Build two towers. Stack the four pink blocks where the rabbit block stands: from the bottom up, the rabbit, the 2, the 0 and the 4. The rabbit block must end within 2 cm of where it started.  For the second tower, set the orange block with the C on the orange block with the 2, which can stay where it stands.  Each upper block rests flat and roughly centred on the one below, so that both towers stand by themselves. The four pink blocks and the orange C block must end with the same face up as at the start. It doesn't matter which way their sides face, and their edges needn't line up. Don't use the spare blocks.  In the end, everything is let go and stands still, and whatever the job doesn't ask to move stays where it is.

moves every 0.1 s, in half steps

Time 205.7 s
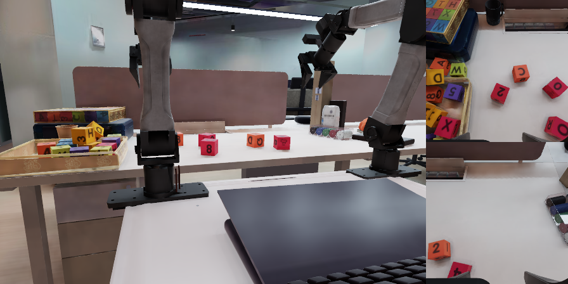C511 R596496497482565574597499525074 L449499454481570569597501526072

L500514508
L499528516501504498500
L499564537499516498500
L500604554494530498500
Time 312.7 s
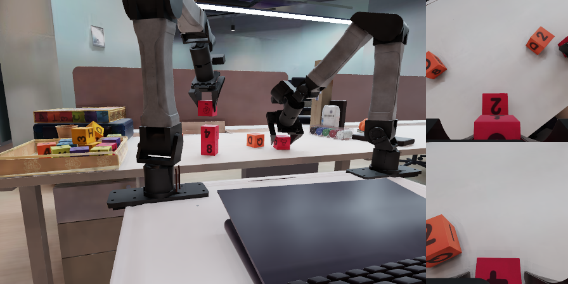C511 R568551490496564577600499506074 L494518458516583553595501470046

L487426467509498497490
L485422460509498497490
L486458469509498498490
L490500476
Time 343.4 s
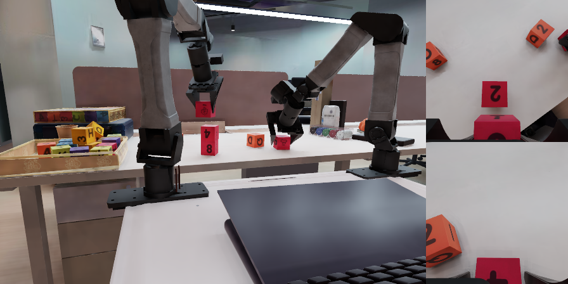C511 R568551490496564577600499506074 L493519452516583553596500471046

hold
hold
hold
L502476509
L504456516
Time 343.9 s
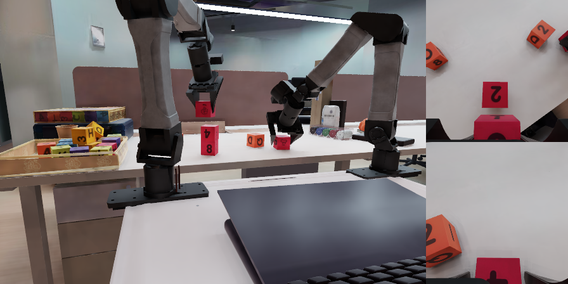C511 R568551490496564577600499506074 L493518453515583553596500472046

L504444520
L503448518
L500494508
L499538502491502503490
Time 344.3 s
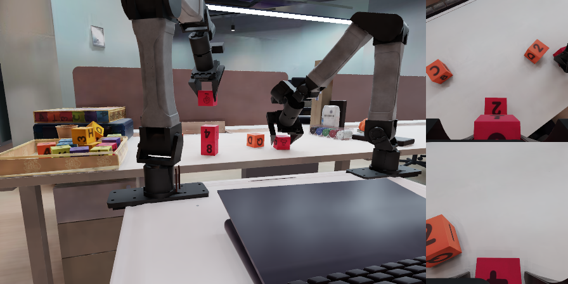C511 R568551490496564577600499506074 L495511459516580557596500472046

L497552495491502503490
L497550495493502502490
L497532495
L498516499
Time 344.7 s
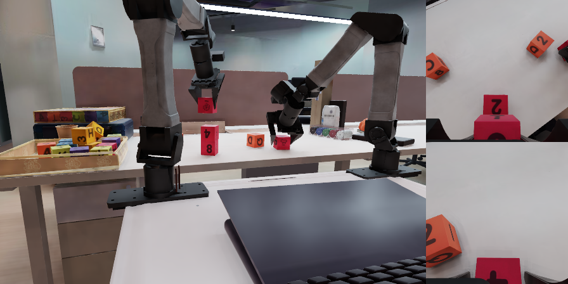C511 R568551490496564577600499506074 L494516458516582554596500472046

L498512499
L499512498
L497512495
L498514493
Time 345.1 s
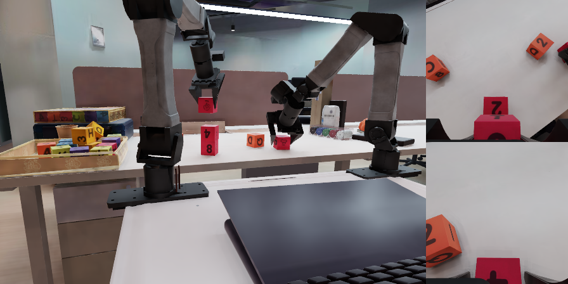C511 R568551490496564577600499506074 L495516459516582555596500472046

L498512493
L497508495
hold
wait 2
L494484477
